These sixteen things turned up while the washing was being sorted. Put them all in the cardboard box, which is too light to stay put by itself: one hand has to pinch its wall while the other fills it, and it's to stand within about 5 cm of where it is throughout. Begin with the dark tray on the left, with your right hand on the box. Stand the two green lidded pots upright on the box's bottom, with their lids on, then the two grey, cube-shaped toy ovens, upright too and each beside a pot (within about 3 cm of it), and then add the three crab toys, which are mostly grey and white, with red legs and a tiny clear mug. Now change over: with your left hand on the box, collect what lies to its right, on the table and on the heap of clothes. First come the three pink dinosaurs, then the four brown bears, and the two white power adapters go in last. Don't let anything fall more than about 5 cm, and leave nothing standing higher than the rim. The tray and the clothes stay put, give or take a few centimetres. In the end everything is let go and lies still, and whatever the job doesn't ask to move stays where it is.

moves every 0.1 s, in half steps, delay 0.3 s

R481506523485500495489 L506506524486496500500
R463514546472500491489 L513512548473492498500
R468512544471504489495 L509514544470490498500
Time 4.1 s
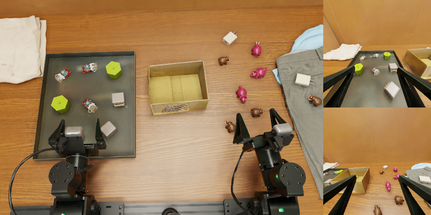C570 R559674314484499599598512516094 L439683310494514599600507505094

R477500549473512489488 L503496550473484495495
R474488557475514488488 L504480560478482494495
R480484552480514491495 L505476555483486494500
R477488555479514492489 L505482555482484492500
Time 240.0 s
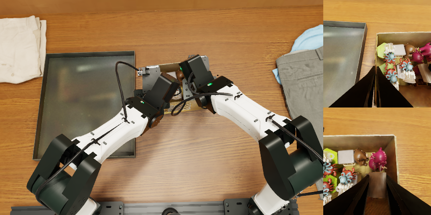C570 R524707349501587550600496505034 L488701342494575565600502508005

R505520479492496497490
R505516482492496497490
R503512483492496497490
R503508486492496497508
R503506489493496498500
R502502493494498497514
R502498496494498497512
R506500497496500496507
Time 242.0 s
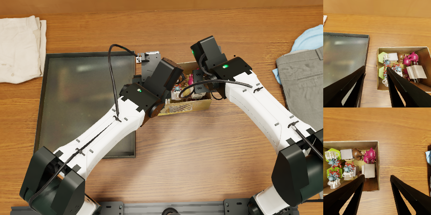C570 R534692346505592539600492505057 L488681343493575566600502509048

R517444506511496512500 L489480480
R513448505510496510500 L491488481
R510454505510496510500 L491498481
R508454506510496510500 L491502481494502503500
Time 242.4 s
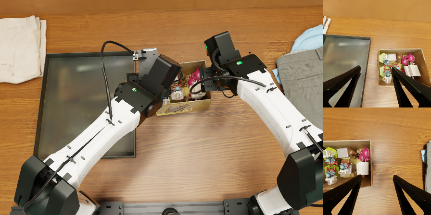C570 R539689345503593537600495506070 L486676342493574567600501509069

R508454506510496510500 L491504481494502503500
R508454506510498510500 L492502480493502501500
R505454509511498509500 L492504480494504500500
R500454508514498509500 L495506486
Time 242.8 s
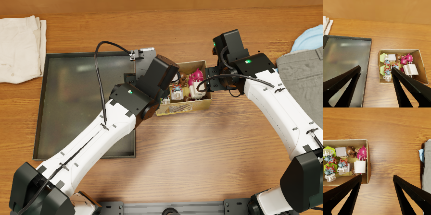C570 R542688344502594535600496506070 L485674340493573567600501509069

R494454511514498509500 L498510489494504500500
R494456511514498509500 L498516489493504501500
R494460511513498507500 L499520490493504501500
R494460511513498507500 L499520490493504501500
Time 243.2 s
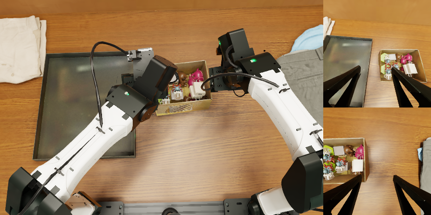C570 R544688343501594535600496506070 L484672339493573568600501509069

R494460511513498507500 L500520489491504503500
R494460511513498507500 L499520490491504503500
R494460511513498507500 L499518490493504501500
R494460511513500507500 L499520490493504501500
R494460511513500507500 L499520490493504501500
R494460511513500507500 L499520490491504503500
R494460511513498507500 L499520490491504503500
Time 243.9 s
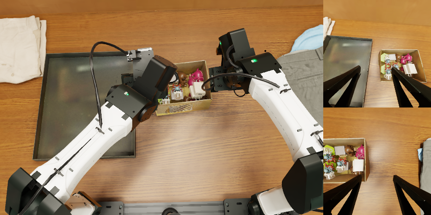C570 R543687343501594535600497507070 L484672339493573568600500509069

R494460511513498507500 L499518490493504501500
R494460511513500507500 L499518490493504501500
R494460511513500507500 L499520490493504501500
R494460511513500507500 L499520490493504501500
R494460511513500507500 L500520489491504503500
R494460511513500507500 L500520489491504503500
R494460511513500507500 L499518490493504501500
R494460511513500507500 L499518490493504501500
R494460511513500507500 L499520490491504503500
R495464510511500506500 L499520490493504501500
R497476508507500504500 L499518490493504501500
R498490504 L500520489491504503500
L500520489491504503500
L499518490493504501500
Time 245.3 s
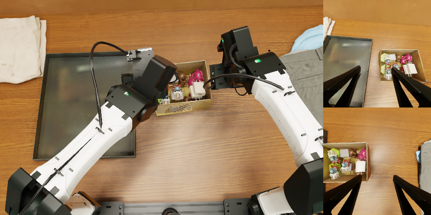C570 R543683345498592539600499507070 L484672339493573568600500509069

L499518490493504501500
L499520490493504501500
L499520490493504501500
L500520489491504503500
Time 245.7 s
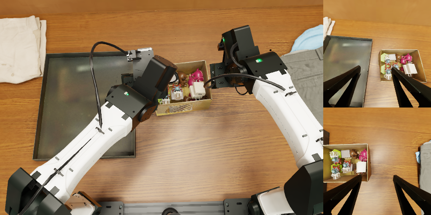C570 R543682345498592539600499507070 L484672339493573568600500509069

L500520489491504503500
L499518490493504501500
L499520490493504501500
L500520489493504501500
